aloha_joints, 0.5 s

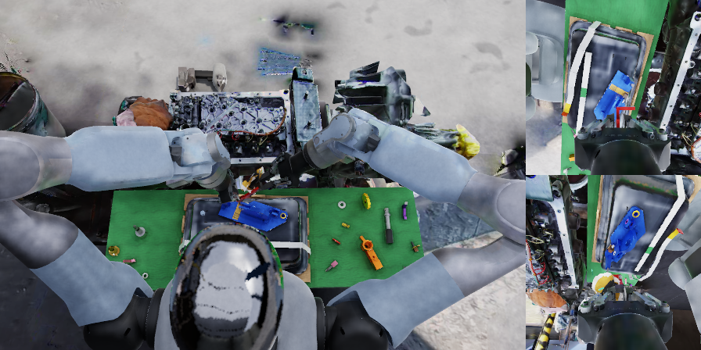R joints -112 -39 77 112 -109 9 52, 342 -21 762, -19 68 -71, -97 -26 1, 17. L joints 89 66 -65 -126 68 -33 -16, 321 38 725, 6 -25 -97, 97 24 -1, 16. Camera -28 -38 1726, 38 1 -92, 6 -100 1
[1.546, 1.159, -1.130, -2.192, 1.181, -0.574, -0.279, 0.15, -1.957, -0.679, 1.349, 1.958, -1.909, 0.151, 0.904, 0.17]

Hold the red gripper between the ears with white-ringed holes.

[1.343, 1.067, -1.038, -2.215, 1.211, -0.486, -0.449, 0.16, -1.941, -0.662, 1.354, 1.943, -1.885, 0.162, 0.926, 0.00]
